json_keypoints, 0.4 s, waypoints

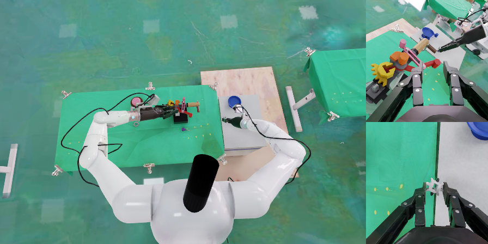R 487 -288 75, 41 29 -86, 5 -95 -30, 30. L 486 62 302, 28 -84 -46, -75 -49 44, 37. Camera 55 30 1415, 30 -1 -95, -3 -100 0
{"right": {"points": [438.2, -323.4, 178.6, 486.0, -264.4, 82.3, 488.4, -312.4, 67.3]}, "left": {"points": [452.5, 163.5, 356.7, 465.2, 48.4, 314.3, 507.8, 76.3, 289.2]}}

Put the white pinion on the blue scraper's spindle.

{"right": {"points": [391.5, -305.3, 223.2, 461.0, -227.3, 163.4, 464.0, -242.3, 150.5]}, "left": {"points": [411.9, 129.9, 379.4, 425.9, 9.2, 359.3, 449.7, 32.3, 314.4]}}
